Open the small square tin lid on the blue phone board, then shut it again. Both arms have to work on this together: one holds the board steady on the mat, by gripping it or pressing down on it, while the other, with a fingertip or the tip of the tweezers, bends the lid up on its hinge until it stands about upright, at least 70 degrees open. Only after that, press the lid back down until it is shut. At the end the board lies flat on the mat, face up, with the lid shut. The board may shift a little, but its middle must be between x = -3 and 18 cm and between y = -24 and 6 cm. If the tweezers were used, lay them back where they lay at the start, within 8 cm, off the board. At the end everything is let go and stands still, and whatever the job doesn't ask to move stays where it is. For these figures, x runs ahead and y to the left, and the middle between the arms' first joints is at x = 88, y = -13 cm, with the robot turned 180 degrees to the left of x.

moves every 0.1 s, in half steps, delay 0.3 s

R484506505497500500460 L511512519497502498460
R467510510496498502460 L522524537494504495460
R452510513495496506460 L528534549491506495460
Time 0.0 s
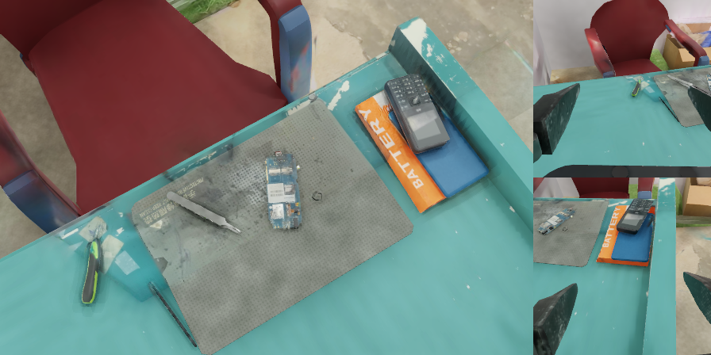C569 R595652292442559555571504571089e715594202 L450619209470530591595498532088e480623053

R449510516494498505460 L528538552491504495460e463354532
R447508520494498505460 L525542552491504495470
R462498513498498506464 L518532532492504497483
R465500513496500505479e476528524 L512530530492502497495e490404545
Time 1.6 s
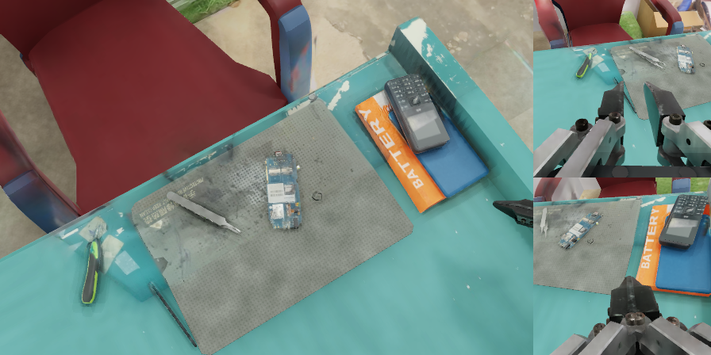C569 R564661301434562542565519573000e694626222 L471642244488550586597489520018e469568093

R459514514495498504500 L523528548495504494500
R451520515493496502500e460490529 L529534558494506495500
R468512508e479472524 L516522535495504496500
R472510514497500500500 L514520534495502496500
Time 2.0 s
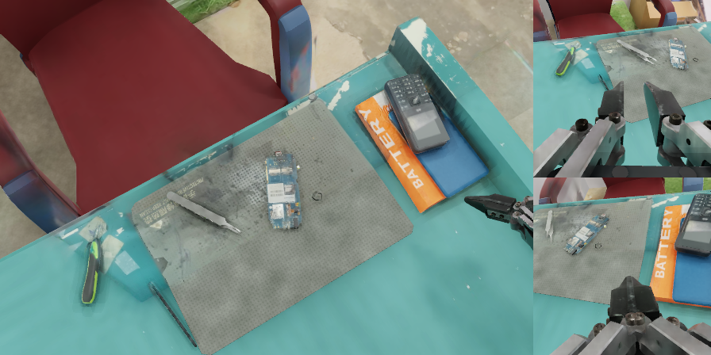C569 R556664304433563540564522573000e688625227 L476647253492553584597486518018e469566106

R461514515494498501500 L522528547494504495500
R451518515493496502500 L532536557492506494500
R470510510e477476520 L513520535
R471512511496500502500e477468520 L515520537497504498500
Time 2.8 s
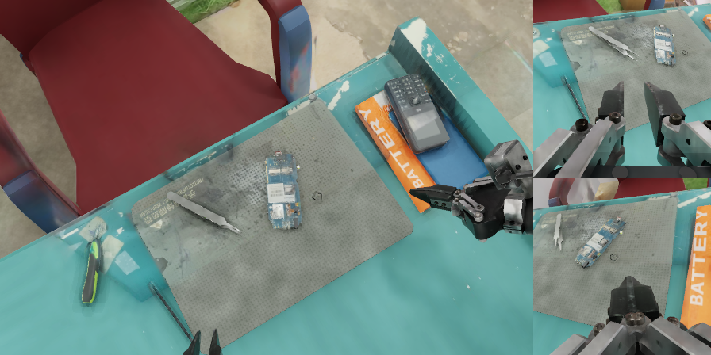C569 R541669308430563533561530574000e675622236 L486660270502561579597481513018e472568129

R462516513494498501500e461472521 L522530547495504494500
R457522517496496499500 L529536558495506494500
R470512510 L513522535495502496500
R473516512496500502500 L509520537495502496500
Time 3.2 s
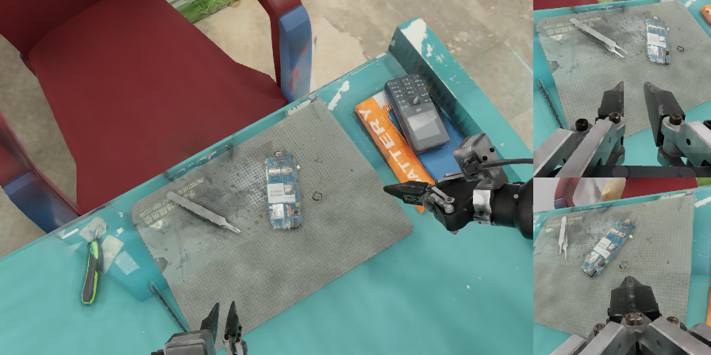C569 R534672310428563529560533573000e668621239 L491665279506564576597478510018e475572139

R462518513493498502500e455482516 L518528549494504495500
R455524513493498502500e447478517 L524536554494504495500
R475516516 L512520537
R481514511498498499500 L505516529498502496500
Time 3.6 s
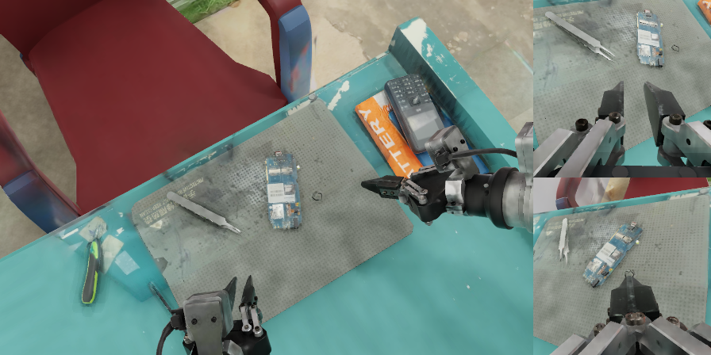C569 R526675312426563525557538573000e660620241 L495672287511568573597475508018e478576149

R478512508497498500500 L508518529496502495500
R478514508 L510520530497502498500
R481512505497500500500e472480506 L509514525497502498500
R486512505e477476507 L504510518e503528512
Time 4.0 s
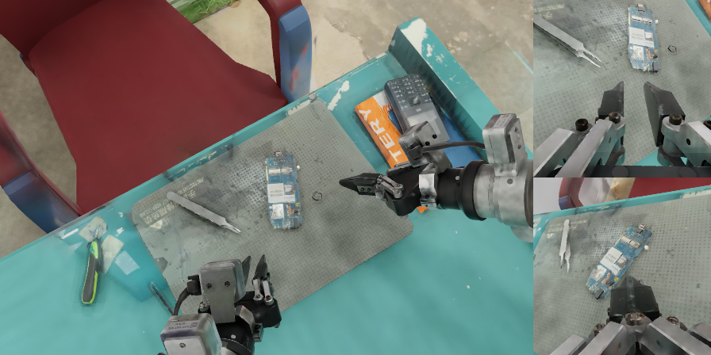C569 R521678314426563523556539573000e652617243 L498677293514569571596473507018e482582157

R492508507501498498500 L501508516e499528507
R492506504 L502508514500500497500
R492508504497500500500 L503510512
R490508503 L505508514498502499500
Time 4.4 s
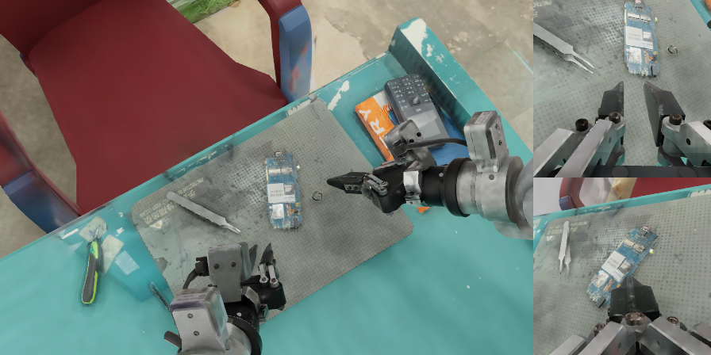C569 R518680315425563522556541572000e648616244 L500679297516570569596472507018e484586162

R492508504e482484504 L506508512
R493508499e486480505 L500504510
R500504503 L499502504
Le497510498
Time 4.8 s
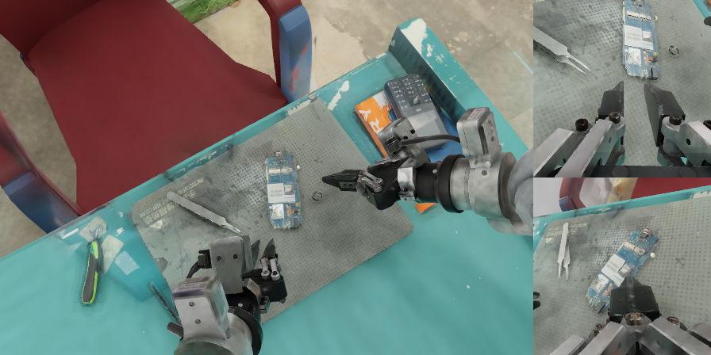C569 R516681316425563521555543572000e645615244 L500681300517571568596471506018e486589163

Le497510498
hold
hold
hold
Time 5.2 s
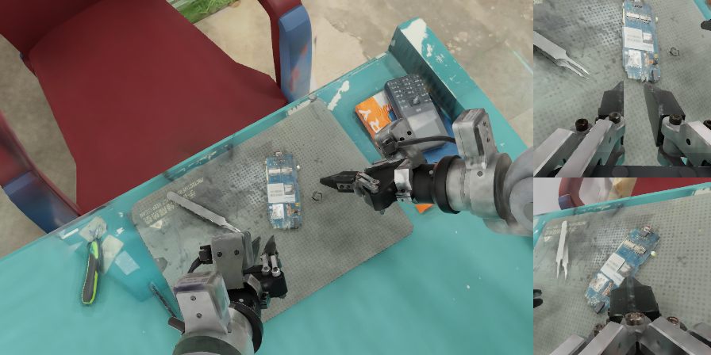C569 R516682316425563521556542572000e644613245 L501682300517571568596471506018e486590164

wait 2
R489504504 L500504510
R478508508 L503510520
R465516513 L508516532
R461524518 L508518539
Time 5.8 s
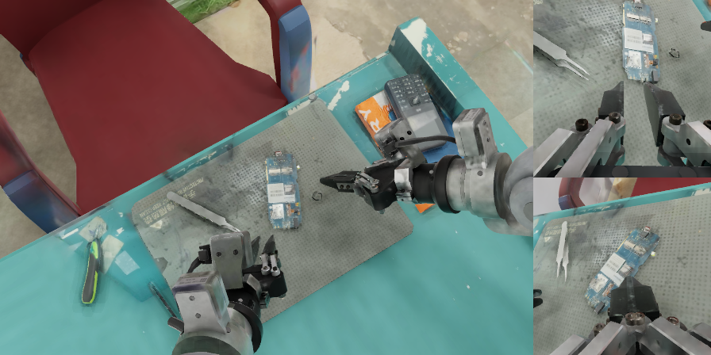C569 R515681316425563521555542572000e642613245 L500682301517571568596471506018e487592165

R461530518 L502524540
R465532519e431506492 L499524537
R481524511e454500495 L497516523
R491524511 L497518513
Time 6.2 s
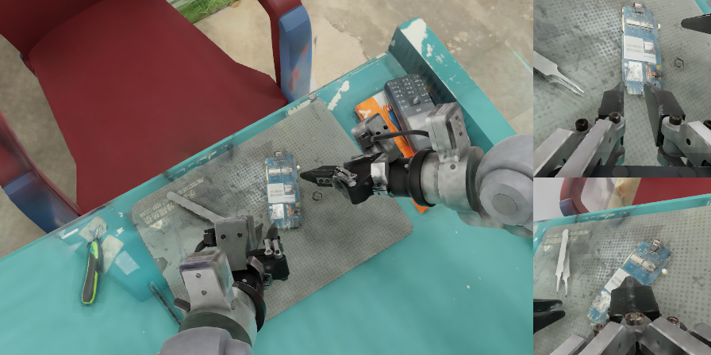C569 R507684319425562521555542572000e633615244 L502686308517571568596471506018e491597170

R491522511 L497522510e513534510
R494524505 L502520507498502499500e509530507
R499520502 L506510505
R503518502 L500504503
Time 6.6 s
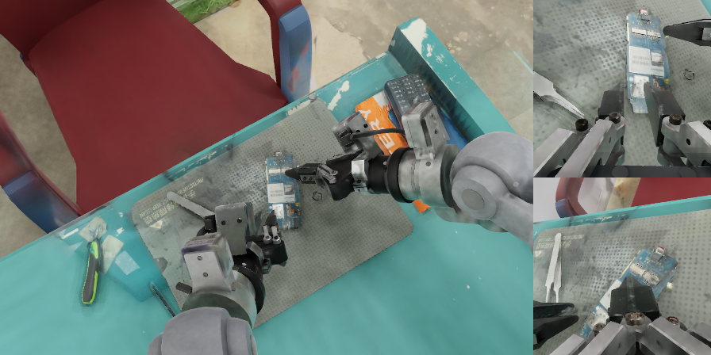C569 R503688321425563521555542572000e624616243 L501690311516571568596472506018e495602174

R504518498 L504508501
R505520494 L504508501
R505518494 L504506501
R508520493 L504506501
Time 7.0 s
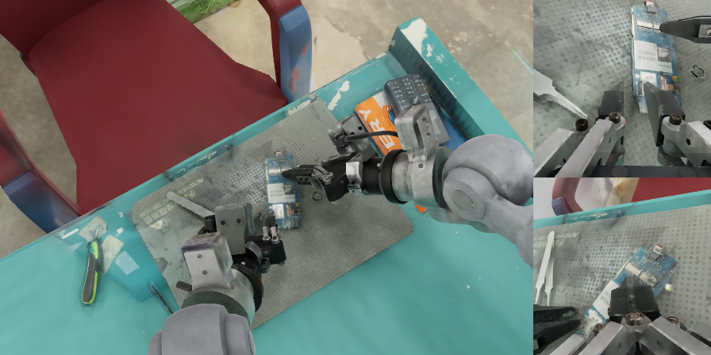C569 R503691322425563521555542572000e622618242 L501692312518571568595471506018e496605174

R508520496 L504508501
R508520496e499496502 L506508499
R509520495e497496500 L507508498
R511520496 L507508498
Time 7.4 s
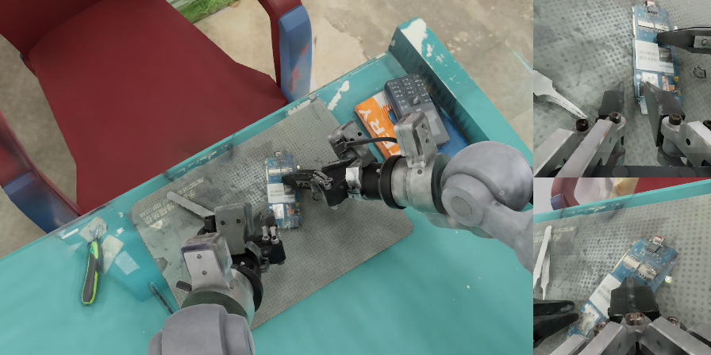C569 R503693321425562521555542572000e622618242 L501692312518571568595471506018e497606175

R509520495 L505508496
R509520495 L505508496
R509520495 L505508496
R509520495 L505506496
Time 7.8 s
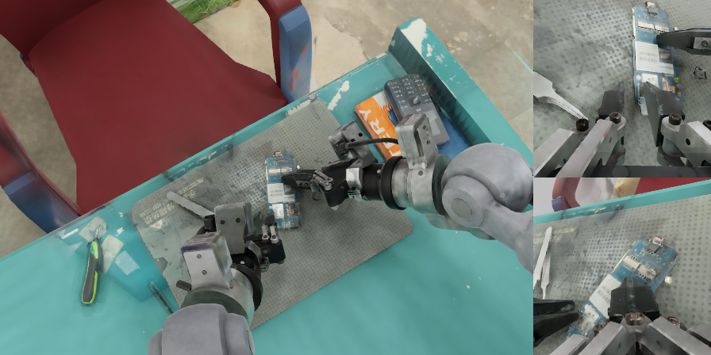C569 R503693321424561521555542572000e622618242 L501692312517571569595471506017e497606175

R509520495 L505506496
R509520495 L505508496
R511524493 L507502498
R512528491 L508496499
R512530491 L508494499
R513534490 L508494499
R514540488 L508494503
R514540488 L505494504
R515538487496498495500 L502494504
R515538487496498495500 L499494502
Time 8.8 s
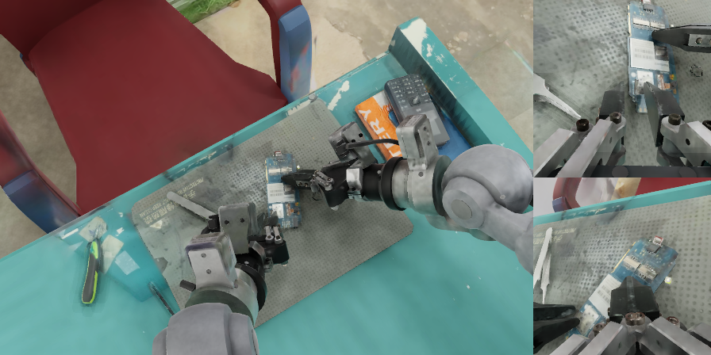C569 R503693321423560522554542572000e622618242 L502692312518571568595471506017e497606175

R517540488498498493500 L499494502
R517538488496500492500 L500494503
R515538487496500492500 L499494502
R515538487496500492500 L499494502
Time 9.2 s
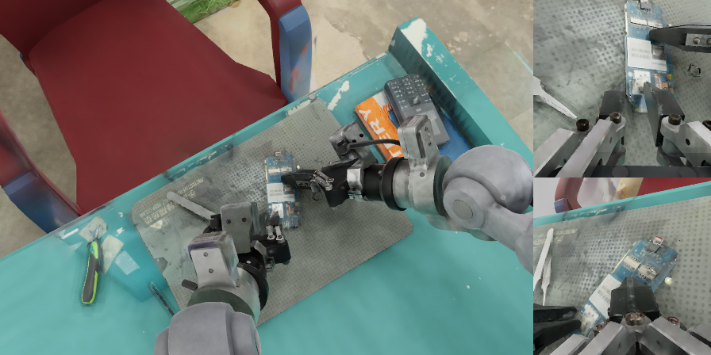C569 R503693321423560522554543573000e623618242 L503692312518571568596471505017e497605175

R515538487496498492500 L499496502
R515538487498498493500
R517538488498500493500
R515538487496500492500
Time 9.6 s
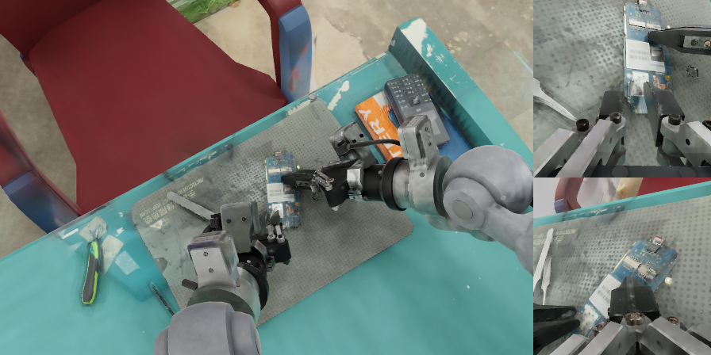C569 R503693321423560522554543572000e623618242 L503691312518571568595471506017e497605175

R515538487496498492500
R517538488496498492500
R516538489496500492500 L502500501
R516538489498500493500 L505500504
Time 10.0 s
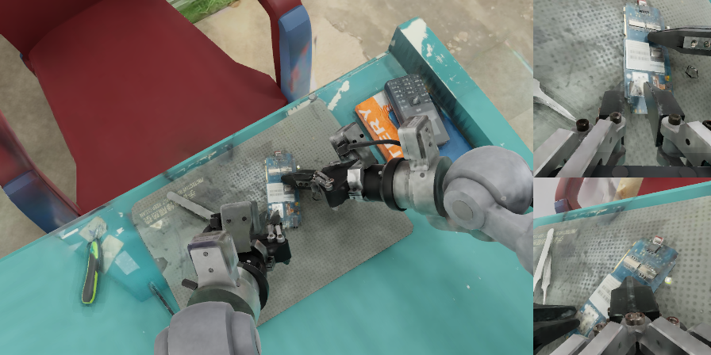C569 R503693321423560522554543573000e623618242 L503691312518571568595471506017e497605175

R517538488498500493500 L508500503
R515538487498500493500 L509502502
R514538488496500492500 L508504499
R514538488496498492500 L508502499
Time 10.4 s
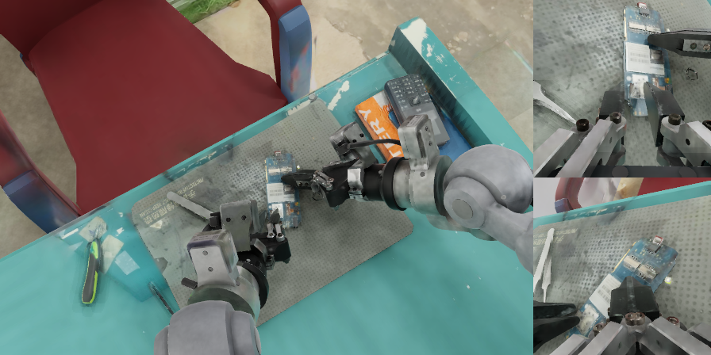C569 R503693321423560522554543573000e623618242 L503691313518571568595471506017e497605175

R517538488496498492500 L508502499
R516538489498500493500
R514538488498500493500
R515538487496500492500
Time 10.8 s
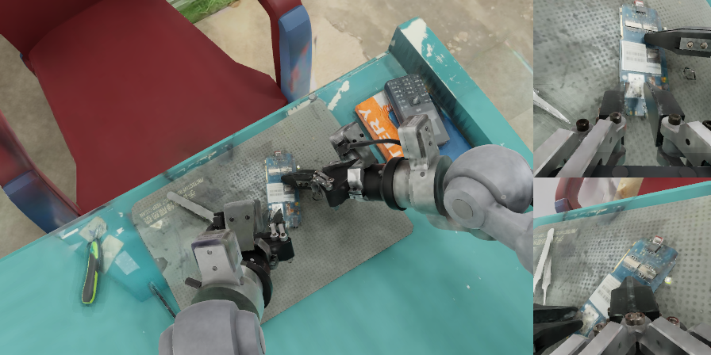C569 R503693321423560521553543573000e623618242 L504691313518571568595471506017e497605175

R515538487496500492500
R517538488498500493500
R515538487498498493500
R515538487496498492500
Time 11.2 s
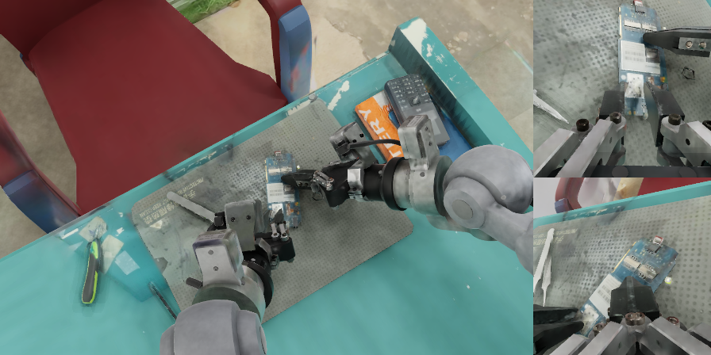C569 R503693321423560522554543572000e623618242 L504691313518571568595471506017e497605175

R516540489496500492500
R516538489497500490500
R514538488497500490500
R514538488498500493500 L500498500
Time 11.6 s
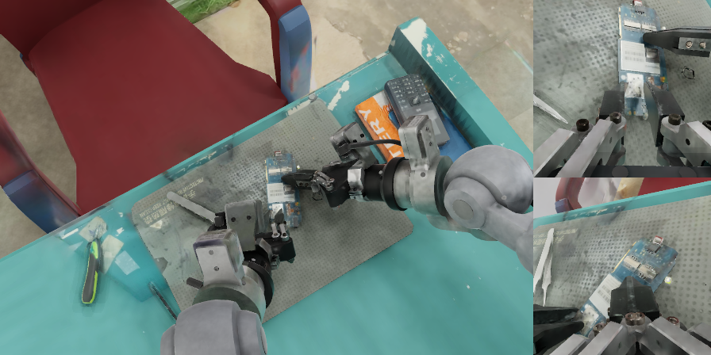C569 R503693321423560521553543573000e623618242 L504691313518571568595471506017e497605175

R516538489498500493500 L500496500
R515538487498498493500 L502494501
R515538487496498492500 L500494500
R515538487496500492500 L501496498
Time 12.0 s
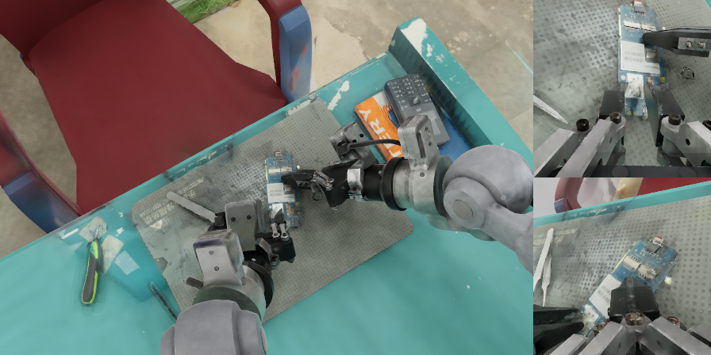C569 R503693321423560522554543573000e623618242 L504691313518571568595471506017e497605175

R516538489496500492500 L501496498
R514538488498498493500 L501496498
R514538488498498493500 L501496498
R516538489498500493500 L502496497
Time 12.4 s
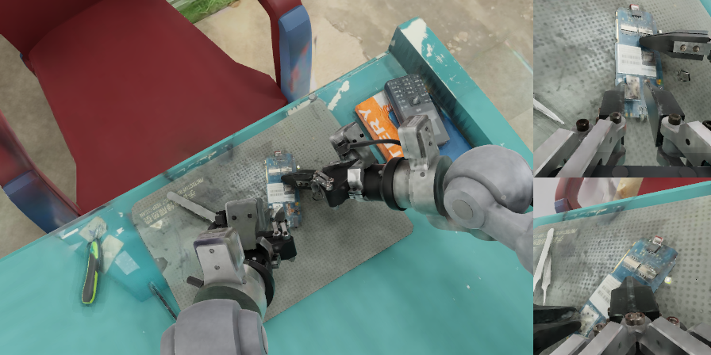C569 R503693321423560522554543572000e623618242 L504690313518571568595471505017e497604175

R517538488499500492500 L502498497
R515538487496500492500 L504498498
R515538487496500492500 L504498498
R516538489496498492500 L507498498
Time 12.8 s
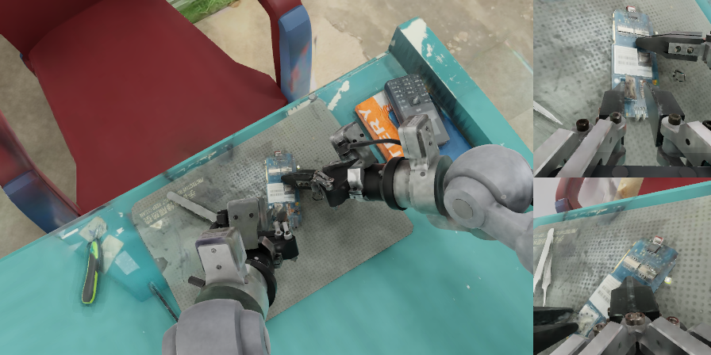C569 R503693321423560522554543573000e623618242 L505689313518571568595471505017e497603175

R514538488496498492500 L507500498
R516538489498500493500 L507502501e494508495
R515538487498500493500 L507502501e495510496
R515538487498500493500 L506502499
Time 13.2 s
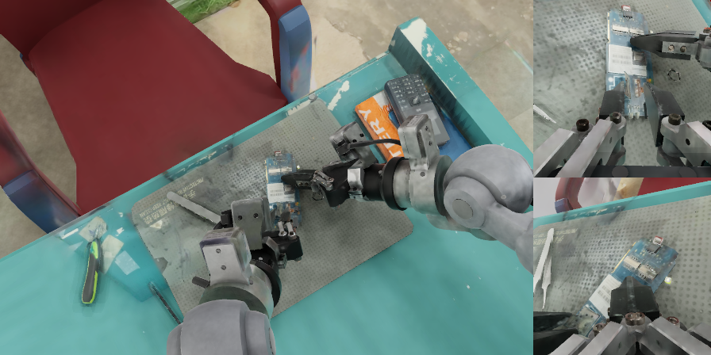C569 R503693321423560521553543573000e623618242 L507688312518571568595471505017e496603174

R515538487496500492500 L504504498
R515538487496500492500 L501504498
R515538487496498492500
R515538487496498492500
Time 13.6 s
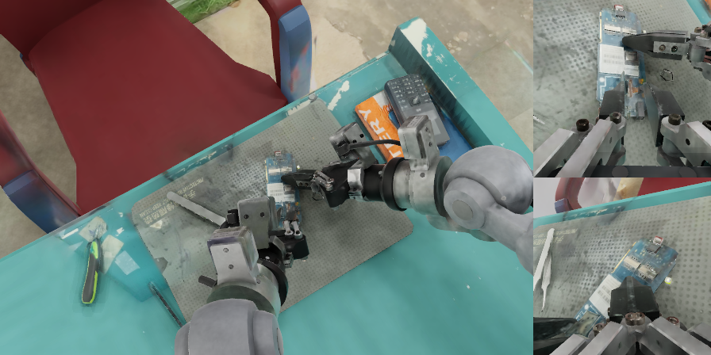C569 R503693321423560522554543573000e623618242 L508688313518571568595471505017e496604174

R516538489496500492500
R516538489498500493500
R514538488498500493500
R515538487498500493500
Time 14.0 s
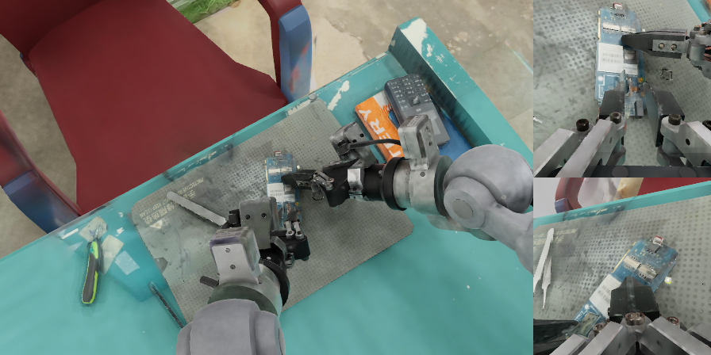C569 R503693321423560521554543572000e623618242 L508688312518571568595471505017e496604174

R515538487496500492500
R515538487496498492500
R516538489496498492500
R516540489496500492500
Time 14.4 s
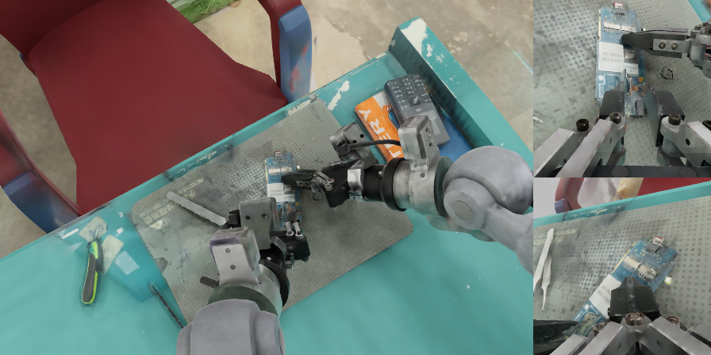C569 R503693321423560522554543572000e623618242 L508689312518571568595471505017e496604174

R514538488499500492500
R515538487499500492500
R515538487496498492500
R515538487496498492500
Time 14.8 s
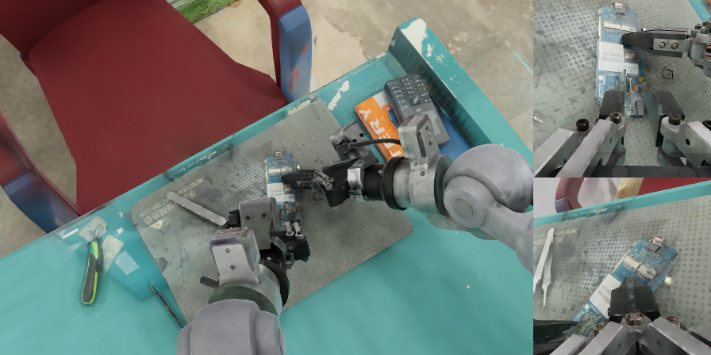C569 R502693321423560522554543572000e622618242 L508689312518571568595471505017e496604174

R517540488498500493500
R517538488498500493500
R515538487496498492500
R515538487496498492500
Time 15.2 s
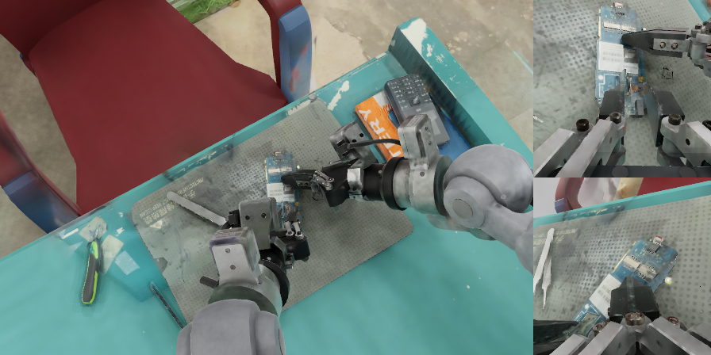C569 R503693321423560522554543573000e622618242 L508689312518571568595471505017e496604174

R516538489496500492500
R516540489498500493500
R516538489498500493500
R515538487498500493500 L493504499500502503500
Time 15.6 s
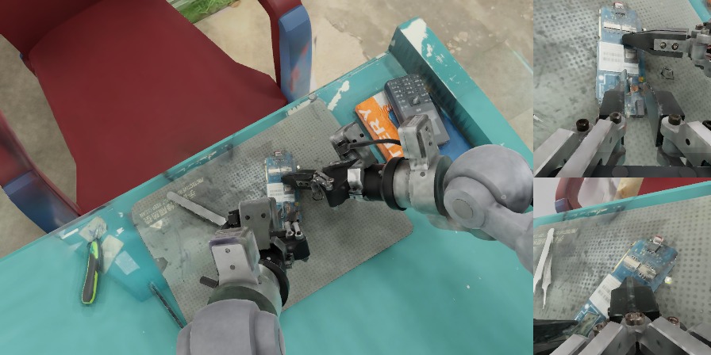C569 R503693321423560521554543573000e623618242 L508689312518571568595471506017e496604174

R515538487496500492500 L484506501502504504500
R515538487496498492500 L480506503504510511507
R517538488496498492500 L480506503505516516507
R516538489496500492500 L482504504504520518508
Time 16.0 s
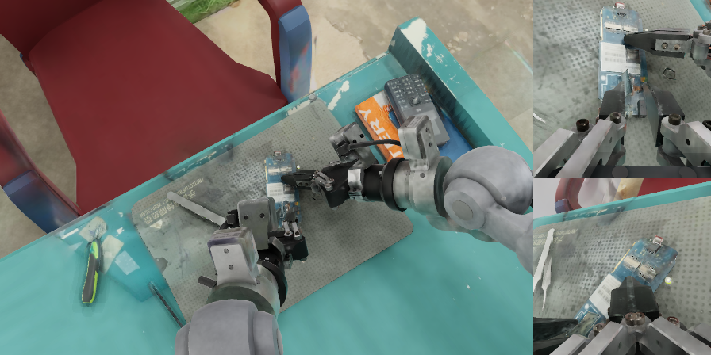C569 R503693321423559522554543573000e623618242 L507689312518571568596472504017e496604174

R516540489497500490500 L481504505504520521500
R517538488499500492500 L485502503503510512500
R517538488498500493500 L492504501503510512500
R515538487496498492500 L493506502505518519500
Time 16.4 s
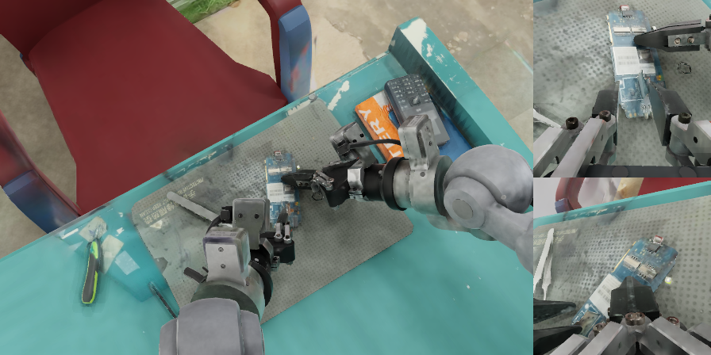C569 R503693321423560521554543572000e623618242 L503690313518571568598485490026e498604176

R515538487496498492500 L496508502505520519500
R516538489496500492500 L496508502504518518500e503512502
R516538489498500493500 L497510500503514515500e502514501
R516538489498500493500 L505506504505510506500
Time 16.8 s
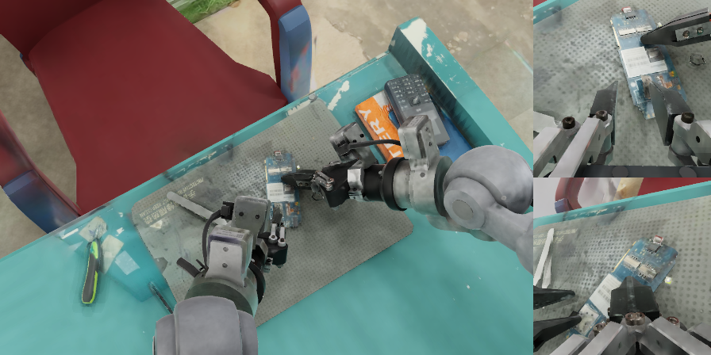C569 R503693321423560522554543573000e623618242 L502690314518570569598496479027e499605177

R514538488496500492500 L503508500500506503500
R514538488496500492500 L500510497
R516538489498498493500 L501510496
R516538489499498492500 L501510496
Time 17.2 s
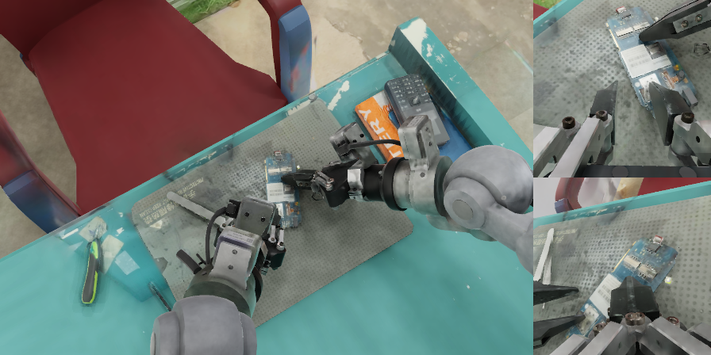C569 R503693321423560522554543572000e623618242 L502691314518570570596504471027e500607177

R516538489499500492500 L501510496
R516538489497500490500 L501510496
R515538487496500492500 L502510494
R517538488496500492500 L502510494
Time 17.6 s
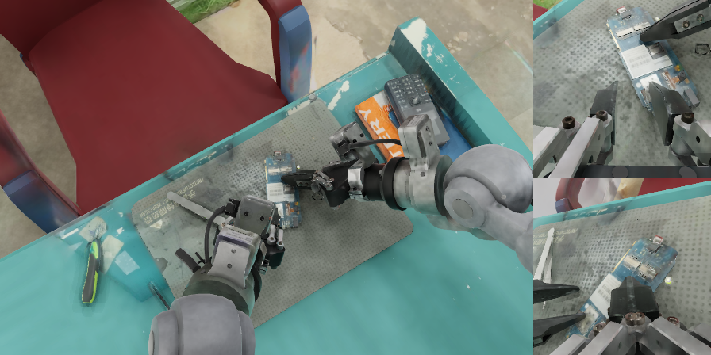C569 R503693321423560522554543573000e623618242 L501691314518570570596504471027e500607177

R517538488498500493500 L501510496
R515538487498498493500 L501510496
R508518493496498492500 L501504496
R502496501496500492500 L501496496
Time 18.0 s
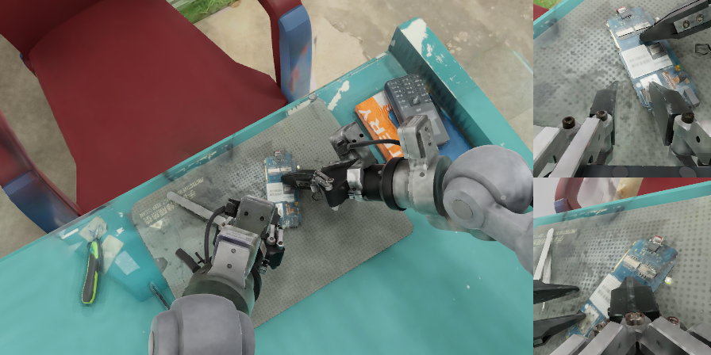C569 R503693321423560522554543573000e622618242 L501691314518570570596504471027e500607177

R502490501498500493500 L502490494
R503484500 L501484496
R508472499500500500531 L499468494
R514464495500500500531 L499456492
